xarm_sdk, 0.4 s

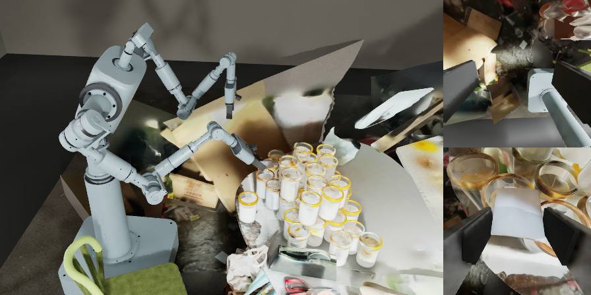R 630 -4 134, 68 18 -71, 31 -95 6, 59. L 457 401 161, 0 -3 -100, -2 -100 3, 88. Camera 615 -1624 1325, -8 82 -56, 100 10 0
right.set_servo_cartesian([629.8, -3.7, 133.7, 174.9, -44.8, 21.9])
right.set_gripper_position(571)
left.set_servo_cartesian([457.2, 401.3, 161.5, 178.2, 0.1, -1.1])
left.set_gripper_position(847)

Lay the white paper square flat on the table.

right.set_servo_cartesian([626.1, -4.0, 156.5, 174.8, -45.3, 21.8])
right.set_gripper_position(542)
left.set_servo_cartesian([457.2, 401.3, 161.4, 178.2, 0.1, -1.2])
